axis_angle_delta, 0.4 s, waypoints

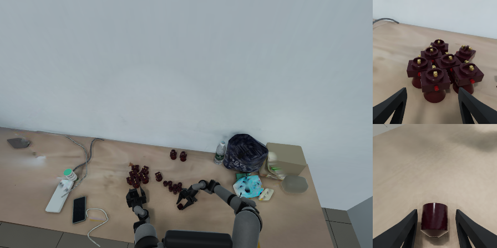R 309 71 22, -60 60 -53, 71 70 0, 44. L 373 348 77, 92 32 -20, 33 -94 0, 59. Camera -123 33 1240, 67 2 -74, 4 -100 1

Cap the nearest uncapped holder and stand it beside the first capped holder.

right position: 0.0 -0.2 -0.3; rotation: -0.48 -0.38 -0.79 0.6; gripper: 0.0
left position: 0.0 -0.1 0.1; rotation: -0.44 -0.51 -0.74 0.1; gripper: 5.9
